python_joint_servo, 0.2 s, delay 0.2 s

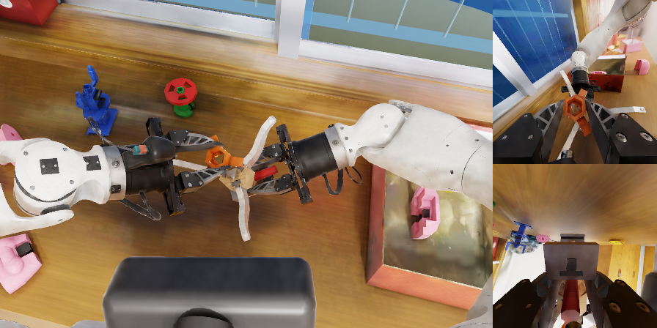R joints -16 -47 -20 -74 -121 37 -57, 376 -14 127, -23 93 -30, -93 -30 -21, 30. L joints -37 -25 64 -130 -65 -10 -4, 359 32 232, 36 -85 -39, -93 -30 -21, 34. Camera 0 -25 854, 49 2 -87, 2 -100 -1
right.servo_j([-0.271, -0.826, -0.346, -1.285, -2.108, 0.638, -0.987])
right.gripper.move(0.030)
left.servo_j([-0.654, -0.429, 1.112, -2.265, -1.128, -0.174, -0.075])
left.gripper.move(0.034)

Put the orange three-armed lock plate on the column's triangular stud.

right.gripper.move(0.000)
left.servo_j([-0.639, -0.430, 1.115, -2.279, -1.102, -0.188, -0.058])
left.gripper.move(0.000)
